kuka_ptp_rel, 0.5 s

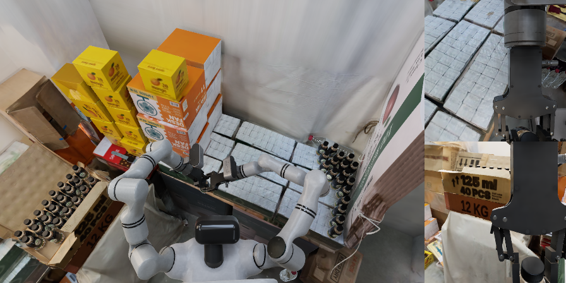R joints 75 56 -159 -88 -11 -40 95, 336 33 194, 0 83 -56, 100 0 0, 45. L joints 50 51 38 79 -14 62 -97, 335 38 234, 0 -47 -88, -100 0 0, 34. Camera -141 -12 1303, 54 1 -84, -3 -100 -2

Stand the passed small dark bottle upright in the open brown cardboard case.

R: PTP_REL {A1 -0.01, A2 0.02, A3 0.02, A4 0.00, A5 -0.03, A6 -0.06, A7 0.03}
R: GRIP(59.7)
L: GRIP(0.0)
